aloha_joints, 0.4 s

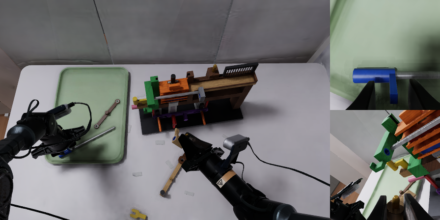R joints 51 87 -21 18 -54 33, 277 -44 220, 78 61 -14, 37 -63 -68, 14. L joints 3 107 -54 2 40 -29, 309 325 41, 0 3 -100, 50 -87 -3, 29. Camera 67 12 864, 41 -1 -91, -1 -100 0
[0.054, 1.871, -0.947, 0.039, 0.707, -0.514, 0.29, 0.892, 1.511, -0.370, 0.322, -0.946, 0.568, 0.14]

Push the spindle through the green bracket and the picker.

[0.055, 1.871, -0.947, 0.039, 0.706, -0.513, 0.00, 0.892, 1.511, -0.370, 0.322, -0.946, 0.568, 0.00]
